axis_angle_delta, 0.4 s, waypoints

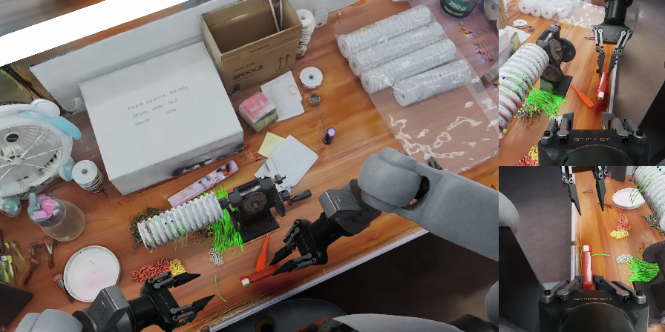R 213 -34 105, -10 71 -69, 98 -4 -18, 16. L 232 102 140, 7 -73 -68, -96 -23 15, 47. Camera 118 60 1018, 32 -14 -94, -40 -92 0

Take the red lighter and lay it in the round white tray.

right position: 0.1 1.1 0.2; rotation: 0.00 0.01 1.00 2.0; gripper: 0.0
left position: -1.1 -4.7 -1.0; rotation: 0.10 0.14 -0.98 12.4; gripper: 4.6
